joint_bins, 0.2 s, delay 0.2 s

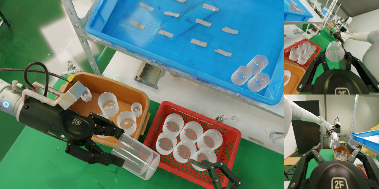R joints 55 -35 -37 59 -18 -94 -24, 296 -67 354, 11 99 11, 99 -11 2, 95. L joints -114 31 117 -56 -5 91 -5, 316 59 346, -3 -99 -15, -80 -7 60, 66. Camera 248 -7 886, 36 13 -92, 35 -94 0

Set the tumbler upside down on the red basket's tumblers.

127 128 128 128 128 127 127 255 136 128 126 124 122 126 133 66
